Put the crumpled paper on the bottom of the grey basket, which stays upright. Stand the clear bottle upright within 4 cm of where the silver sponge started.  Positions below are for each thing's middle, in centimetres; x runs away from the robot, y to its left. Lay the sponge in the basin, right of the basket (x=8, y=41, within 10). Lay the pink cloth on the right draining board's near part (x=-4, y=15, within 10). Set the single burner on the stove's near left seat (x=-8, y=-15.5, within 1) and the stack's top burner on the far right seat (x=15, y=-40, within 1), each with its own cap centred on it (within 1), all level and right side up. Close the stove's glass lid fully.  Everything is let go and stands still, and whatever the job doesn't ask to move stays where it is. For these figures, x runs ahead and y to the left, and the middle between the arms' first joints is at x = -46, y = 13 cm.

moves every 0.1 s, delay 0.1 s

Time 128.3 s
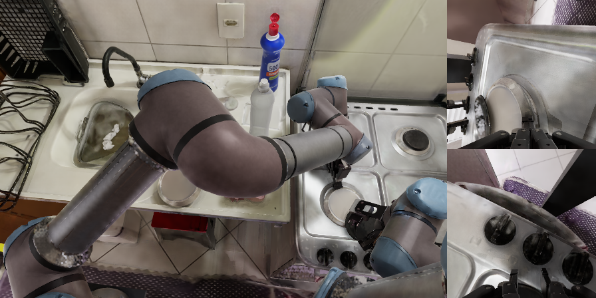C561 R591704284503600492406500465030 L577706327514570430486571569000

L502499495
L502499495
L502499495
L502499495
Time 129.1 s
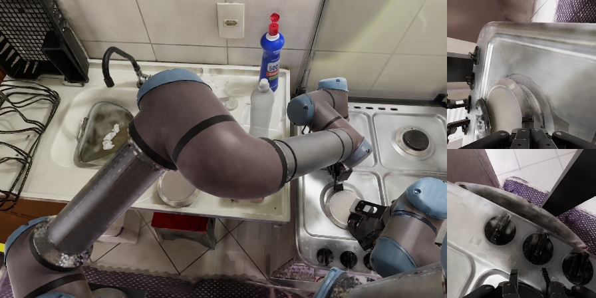C561 R591704284503600492406500465030 L578706325514570430485571569000

L502499496
L502499496
L502499495
L502499495
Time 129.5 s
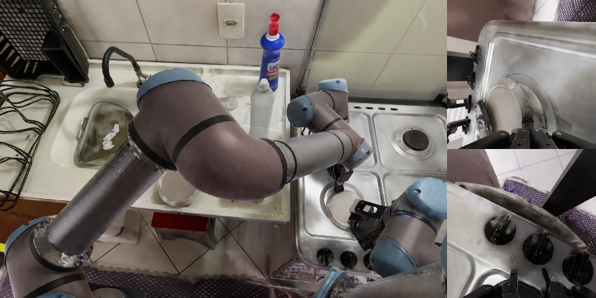C561 R591704284503600492406500465030 L578706325515571431484571569000

L502499495
L502499495500499500500
L502499495
L502500495
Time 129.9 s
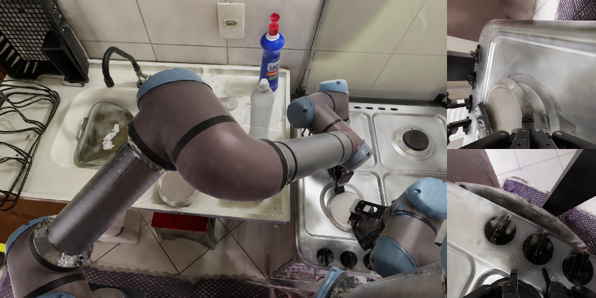C561 R591704284503600492406500465030 L578706324515571431484571569000

L502500495
L502500495
L503499495
L503499495
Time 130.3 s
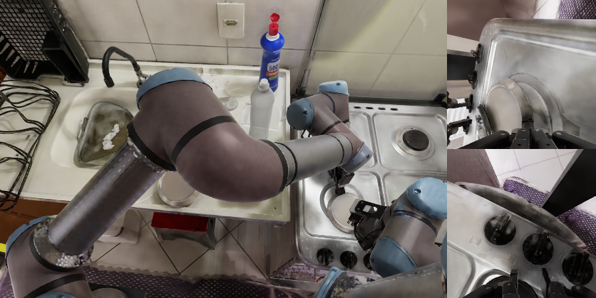C561 R591704284503600492406500465030 L579707323515571431484571569000

L503499495500499499500
L502499496
L502499497
L501499497
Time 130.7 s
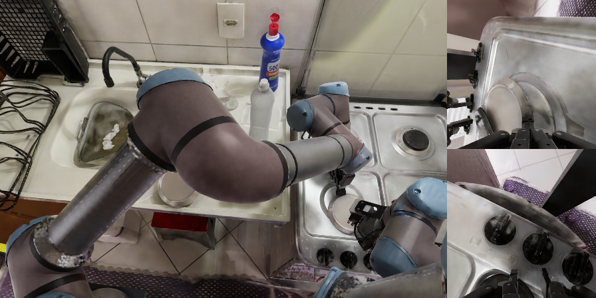C561 R591704284503600492406500465030 L579706322516570431484571569000

L501499498
L501499498
hold
hold
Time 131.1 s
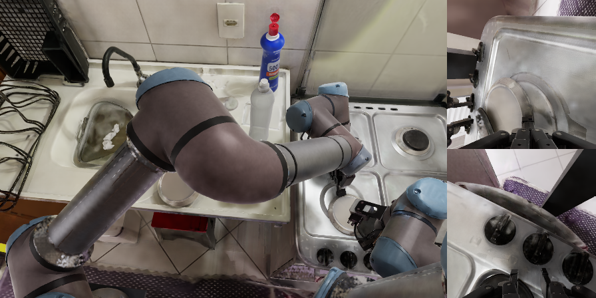C561 R591704284503600492406500465030 L579706321517570431484571569000

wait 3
R501490500500499500500 L496499503501501501500
R503481500500498500500 L492498506501503501500
R514478500501491501500 L484499503502506501500
R525479500502484502500 L478499500502509500500
R536484499503478502500 L473499496502511500500
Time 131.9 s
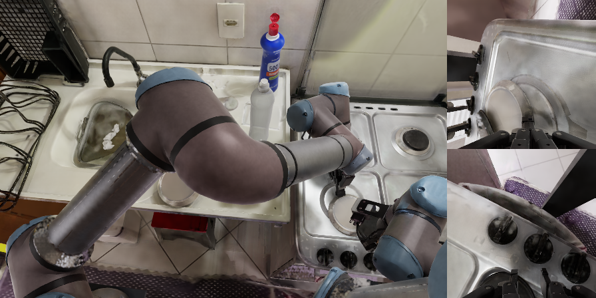C561 R593700284503600492408500461030 L577706322514571431485570570000

R543488499504474503500 L471500492502513500500
R547491499504471503500 L473501487502513500500
R549492499504470503500 L476501484503513500500
R550493499504469503500 L480501481503512500500
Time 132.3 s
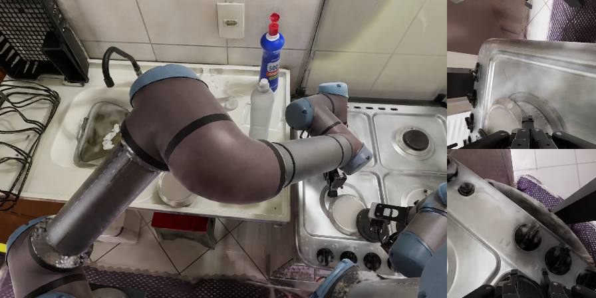C561 R603697283502600496419499442030 L571706319507572431493569572000

R550493499504469503500 L482502479503512500500
R538495499503476502500 L487502480502510500500
R526497499502484502500 L490502481502509501500
R515498500501491501500 L497501485501506501500
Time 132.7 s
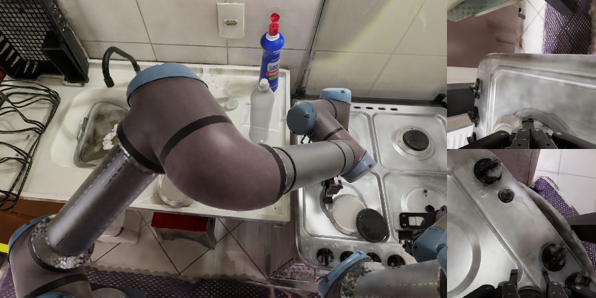C561 R614696283501600499435500424030 L567706315501574433500567574000

R508499500501496501500 L502501488501504500500
R504500500 L506500491
L509500493
L511500494
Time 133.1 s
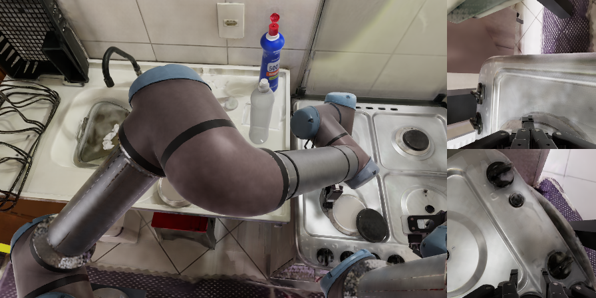C561 R615696283500600500437500422030 L567706312498574433502567574000

L512500495
L512501495
L512503495
L509503496
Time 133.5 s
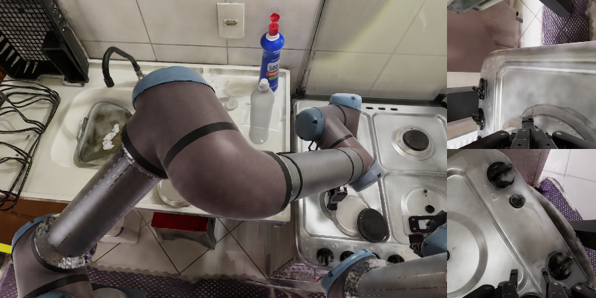C561 R616696283500600500437500422030 L570706310499575433502567575000

L506503497
L503502498
L501502499
L500502500
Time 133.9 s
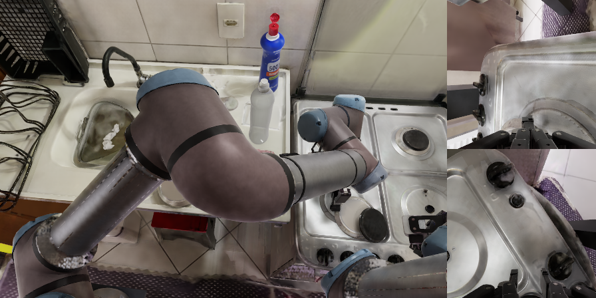C561 R616696283500600500437500422030 L572706310499575433502567574000

hold
hold
hold
hold
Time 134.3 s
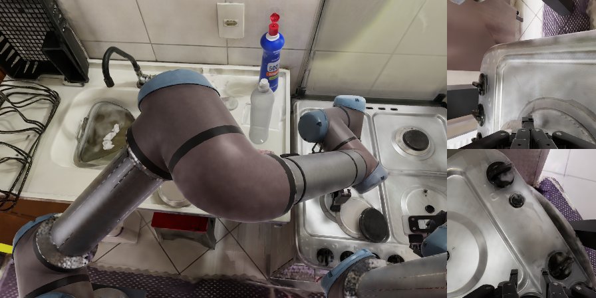C561 R616696283500600500437500422030 L572706310498574433502567574000

hold
hold
hold
hold
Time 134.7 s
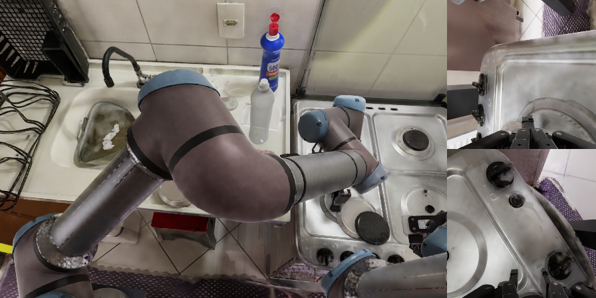C561 R615696283500600500437500422030 L572706310498574433502567574000

L497493505
L494486509
L498481525499498500500
L505478539498495500500
R490494507 L511478552497493500500
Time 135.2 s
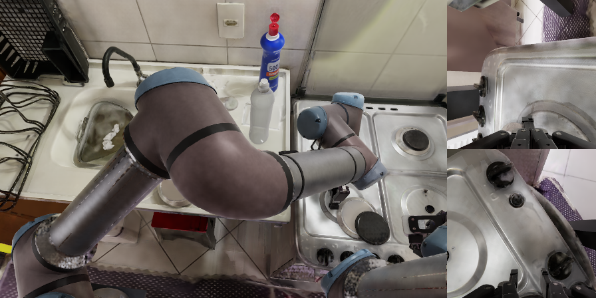C561 R616696283500600500437500422030 L571703313499574433501567574000

R481487514 L515481559496492500500
R469485522500499500540 L517483563496491500500
R462485528500499500540 L518482565496491500500
R455489532500498500540 L514487550497493500500
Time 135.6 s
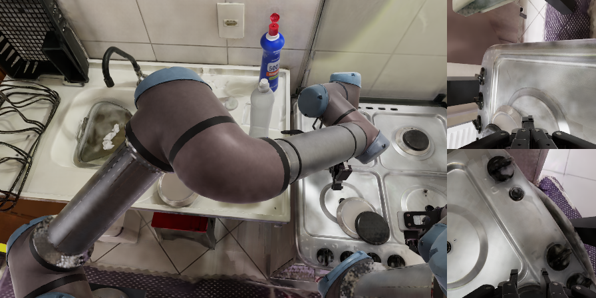C561 R611693287500600500437500422030 L575699327503572431496569572000

R452492535500498500540 L510491535498495500500
R449495537500498500528 L506495520499497500500
R448497538499498500513 L503498510
R447498538 L502499504
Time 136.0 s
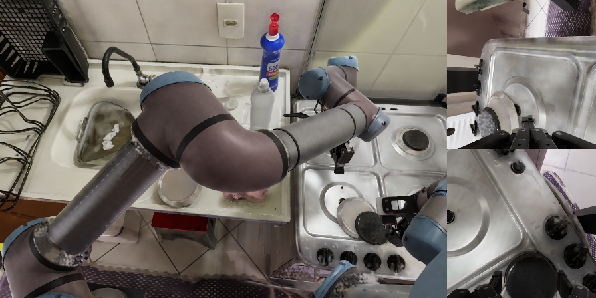C561 R599691295500600500439500421070 L577696336506571430494570571000

R447499538499498500500
R459499529
R472500519
R484500511
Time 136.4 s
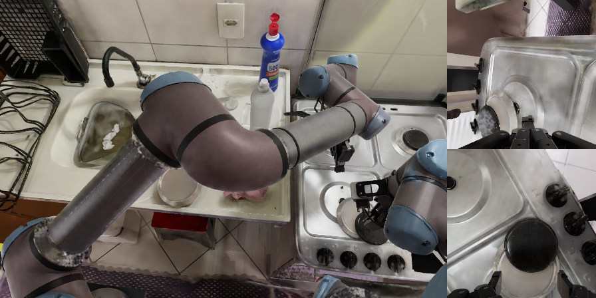C561 R588691304500600500440500420070 L577696336506571430493570571000

R492500505
R496500502
R498500501
hold
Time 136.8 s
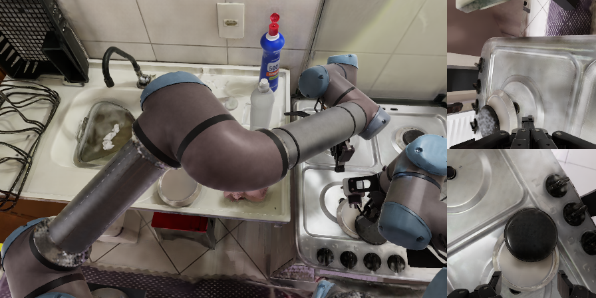C561 R586691305500600500440500420070 L577696336506571430493571571000

hold
hold
hold
hold
R509503492499502499460 L483480492502503500500
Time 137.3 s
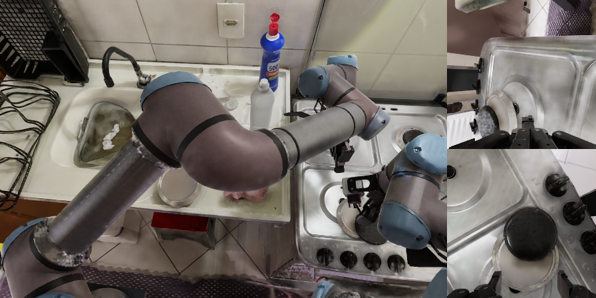C561 R586691305500600500440500420070 L577697336506571430493571571000

R517506484498504498460 L465461484505505499500
R524509476497506496460 L448443477507507499500
R529510471497507496490 L437432472509508499500
R532511469496508495472 L431427470510509499500
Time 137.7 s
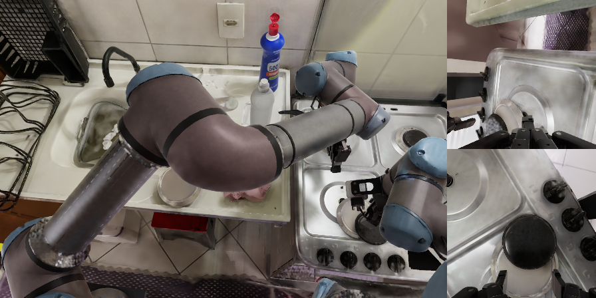C561 R590692301502600498437499422043 L569687332504574432496568573000

R533511467496508495487 L428424468511509499500
R533511467496508495500 L426423467511509499500
R533511466496509495500 L426423467511509499500
R533511466496509495500 L423424469511509499500
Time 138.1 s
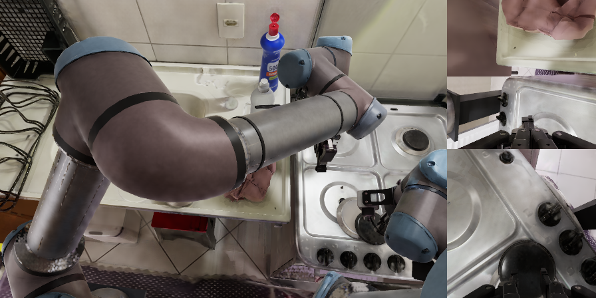C561 R598695293506600494432499426030 L552669325500579439503561579000

R533511466496509495500 L422426470511509499500
R525509474497507496500 L415433477511509499500
R517506482498504497500 L409439483511510499500
R510504490499502498500 L402450492511509499500
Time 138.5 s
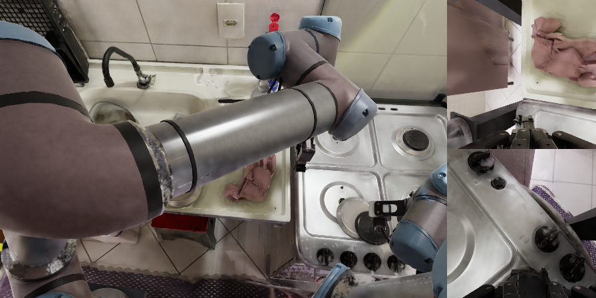C561 R605697286509599491428500431030 L533651318496585447510553584000

R505502495 L396459500511509499500
R502501497 L393466506511509500500
L391471509510509500500
L390473511510509500500
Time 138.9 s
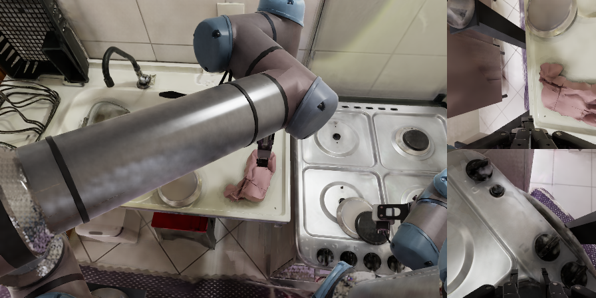C561 R606698285510599490427500432030 L509641319493589455517545588000

L390474512510509500500
R500509500 L416481509508506500500
R500518501 L442487506505504500500
R500523501 L467493503503502500500
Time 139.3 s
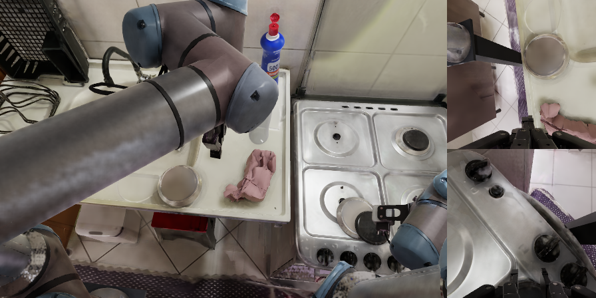C561 R606699285510599490427501432030 L485635321491592463523538590000

R499525501 L483497502
R497520503 L492499501
R495516505 L496499501
R492510508 L498500501
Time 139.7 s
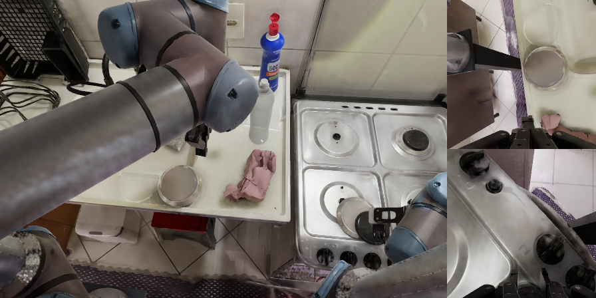C561 R606704285510599490427501432030 L481635322490593464523537590000

R490506510
R489502512
R489500513
R489499513
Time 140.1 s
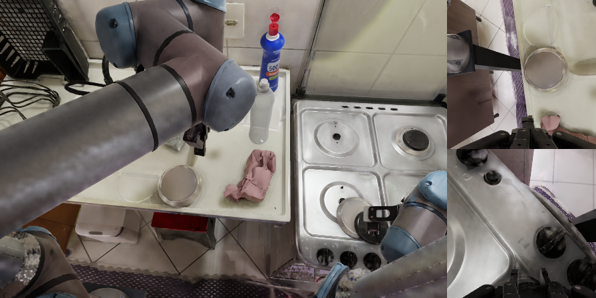C561 R604706287510599490427501432030 L481635322490593464523537590000

R488499513
R488499513
R488498513
R488499512
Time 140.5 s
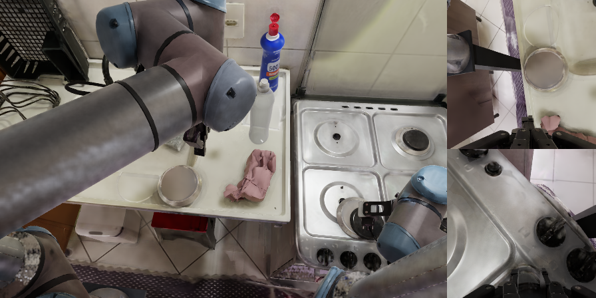C561 R601705290510599490427501432030 L481635322490593464523537590000

R489499512
R489499512
R489499512
R492500509
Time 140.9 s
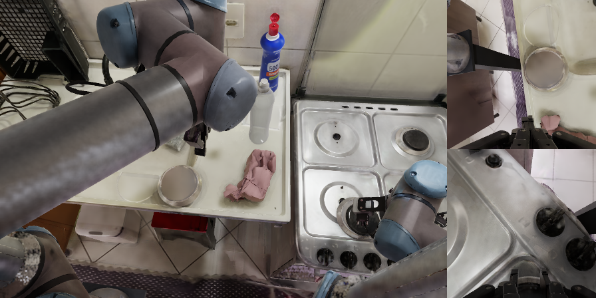C561 R599705293510599490427501432030 L481635322490593464523537590000

R494500506
R496500504
R498500503
R498500502
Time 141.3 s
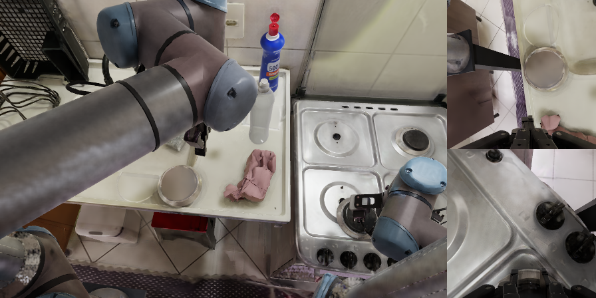C561 R598705294510599490427501432030 L481635322490593464523537590000

hold
hold
hold
hold
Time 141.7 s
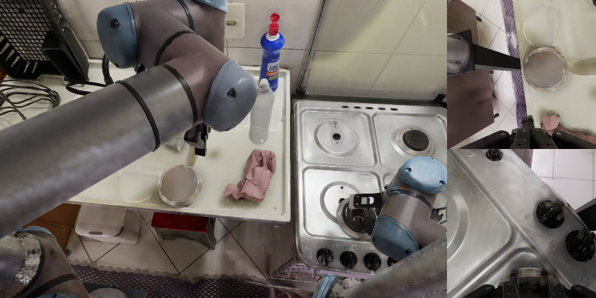C561 R597705295510599490427500432030 L481635322490593464523537590000

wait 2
R502499495495504497500
R503499491491508493500
R504498487487511490500
R504498484485513488500
R503501487487511489500
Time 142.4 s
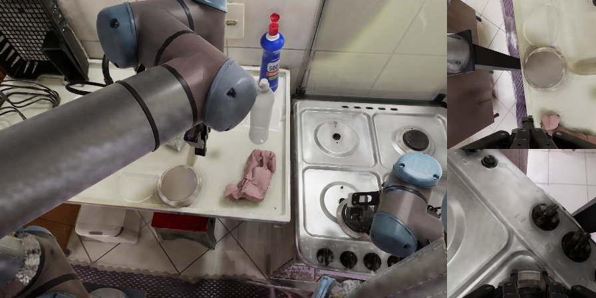C561 R598705292514597482423499437030 L481635322490593464523537590000

R502504490490509491500
R500506496493506494500
R498507501496503496500
R496505505498502498500
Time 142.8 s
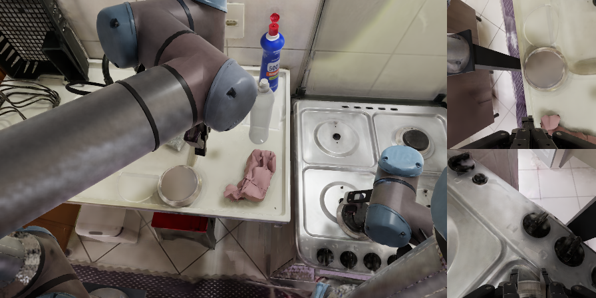C561 R598706290519594473418500442030 L481635322490593464523537590000

R494503509
R492502511
R491501512
R491500513
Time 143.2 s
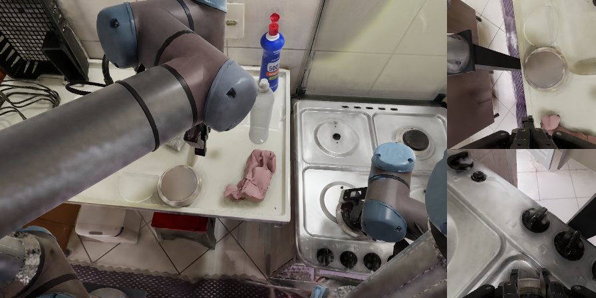C561 R596707292520594472418500443030 L481635322490593464523537590000

R491500513
R491500513
R490500513
R490500513
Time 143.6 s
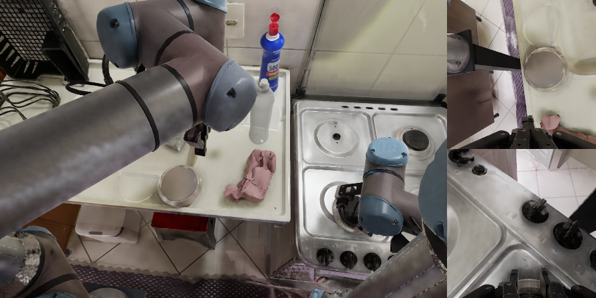C561 R594707296520594472418500443030 L481635322490593464523537590000

R490500513
R491500513
R491500513
R491500514
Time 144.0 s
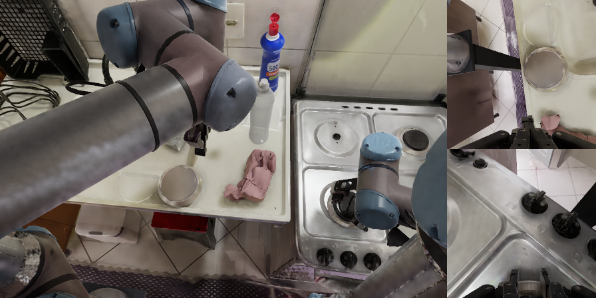C561 R592707299520594472418500443030 L481635322490593464523537590000

R490500514
R493500510
R495500507
R497500504
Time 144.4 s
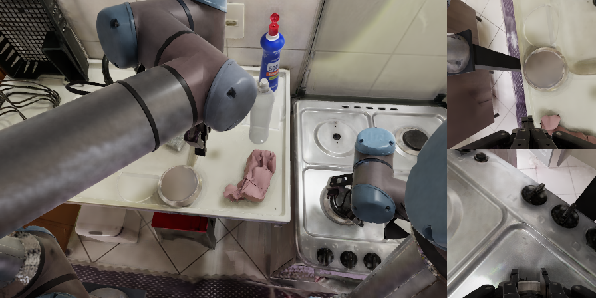C561 R590706302520594472418500443030 L481635322490593464523537590000

R499500502
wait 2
R502487498
R503474495
R495462506508503505540
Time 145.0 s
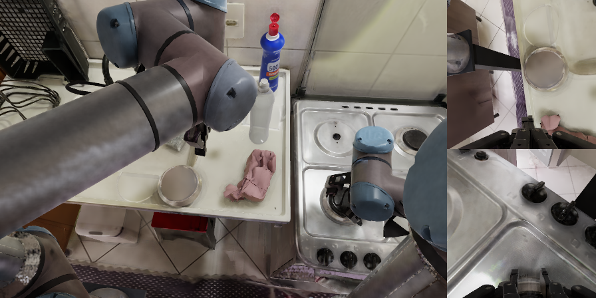C561 R589705302520594472418500443030 L481635322490593464523537590000

R488454518516506510540
R477451532524509515540
R469451542531511519540
R474462536525509516528
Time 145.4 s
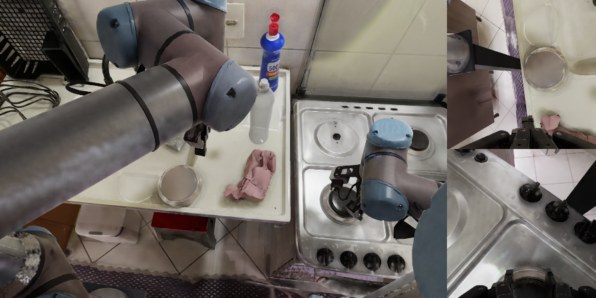C561 R586695307510598484415500448056 L481635322490593464523537590000

R481474526518507511514
R489484515511504506500
R495492507506502503500
R498496503503501501500
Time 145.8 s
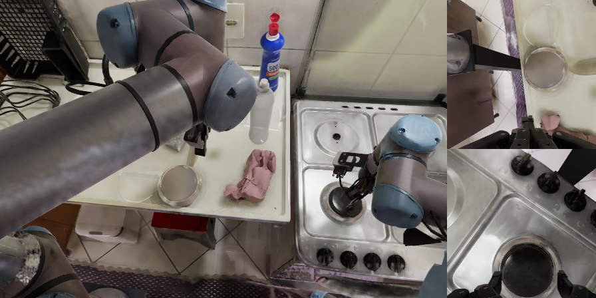C561 R581689313500600499412500452070 L481635322490593464523537590000

R500498501
hold
hold
hold
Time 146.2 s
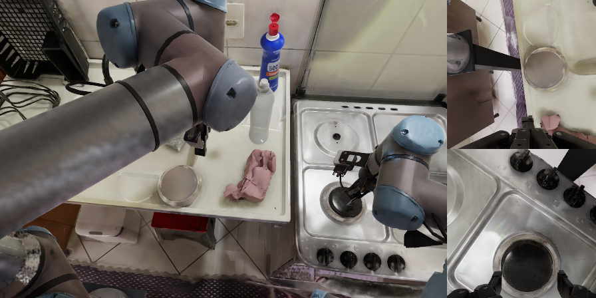C561 R581688313500600500412500453070 L481635322490593464523537590000

hold
hold
R505485505503508506482
R509470509508516512482
R512455514512524518482
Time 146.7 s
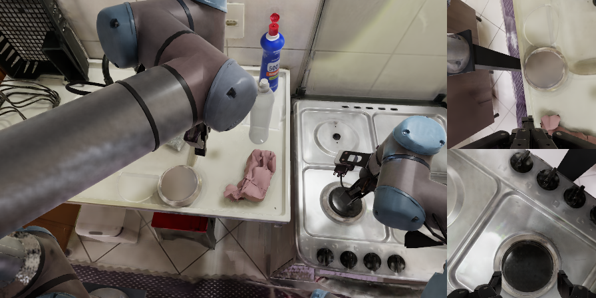C561 R582687314498600501411499455070 L481635322490593464523537590000

R515445518514530522490
R517439520516533524494
R518436521516534525500
R518434521517534526500
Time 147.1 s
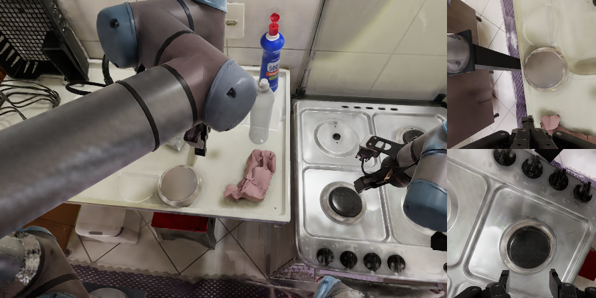C561 R586674318482597516404486478052 L481635322490593464523537590000

R519433521517534526500
R519433522517535526500
R520433523517535526500
R521434527517535526500
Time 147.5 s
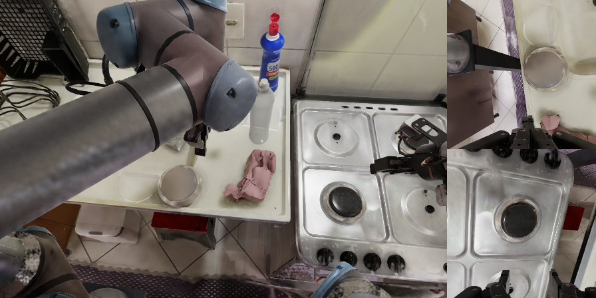C561 R590658323469588536406467502052 L481635322490593464523537590000

R523434531517535526500
R525435540517535526500
R528436548517535526500
R529441556517533524500
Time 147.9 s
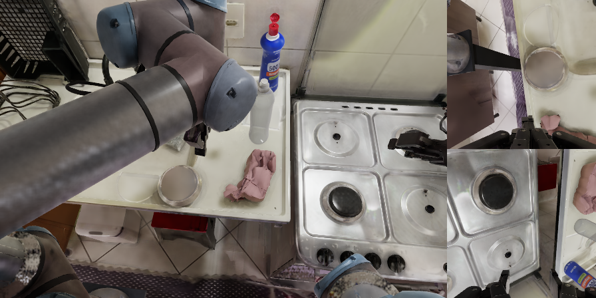C561 R595643331466574557419446522052 L481635322490593464523537590000

R530445561516531523500
R529450563515528521500
R527454564514526520500
R525457562513524519500
